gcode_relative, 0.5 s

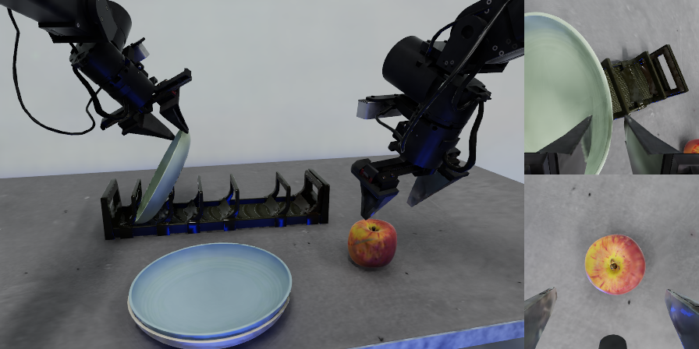R 271 -202 105, 38 14 -91, 34 -94 -1, 90. L 481 81 181, 39 -60 -70, -39 -80 46, 26. Camera -213 88 314, 93 -21 -29, -22 -98 0

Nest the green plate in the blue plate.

T1 G91 G1 X0.0 Y0.0 Z0.0 A0.0 B0.0 C0.0 S89.8
T2 G91 G1 X4.8 Y-6.6 Z-7.3 A0.1 B-0.1 C0.6 S0.0
